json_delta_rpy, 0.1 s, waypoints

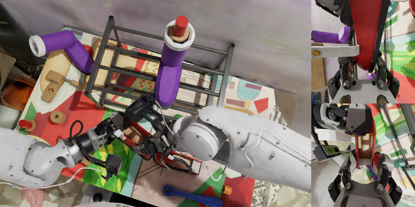R 269 40 236, -16 55 -82, 82 -39 -42, 84. L 295 118 203, 70 -63 -33, -41 2 -91, 56. Camera 221 -5 960, 21 7 -98, 30 -95 0

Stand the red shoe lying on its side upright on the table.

{"right": {"position": {"x": -3.3, "y": 7.0, "z": -13.1}, "rotation": {"roll": -0.1, "pitch": 0.8, "yaw": 0.4}}, "left": {"position": {"x": -0.2, "y": 0.2, "z": 0.0}, "rotation": {"roll": 0.2, "pitch": 0.6, "yaw": -0.2}, "grip": 0.13}}
